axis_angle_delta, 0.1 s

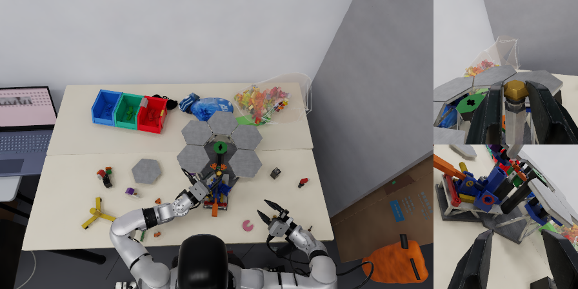R 244 -200 147, 69 71 -14, 61 -47 64, 43. L 337 -42 228, 67 -73 10, -70 -67 -24, 20. Camera -16 -21 1102, 47 -2 -88, -1 -100 1

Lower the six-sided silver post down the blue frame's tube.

right position: 0.0 0.0 0.0; gripper: 4.3
left position: 1.4 0.0 -0.6; rotation: -0.43 0.67 0.60 10.8; gripper: 0.0
